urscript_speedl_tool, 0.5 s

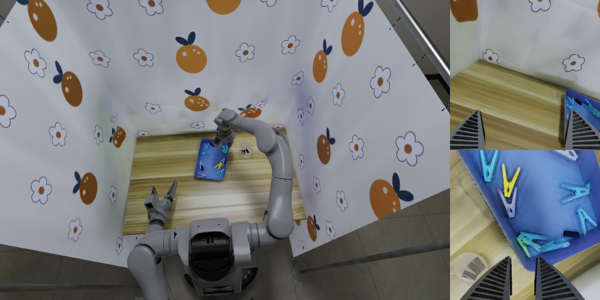R -5 1296 755, 4 99 15, -82 -6 57, 34. L -333 1232 468, -4 40 91, 94 -31 18, 119. Camera 1385, -1 88 48, 100 1 0

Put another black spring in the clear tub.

speedl(in_tool([0.064, 0.105, 0.034, -0.04, -0.14, -0.30]), a=5) # right
rq_move(179) # right
speedl(in_tool([0.000, 0.000, 0.000, 0.00, 0.00, 0.00]), a=5) # left
rq_move(2) # left
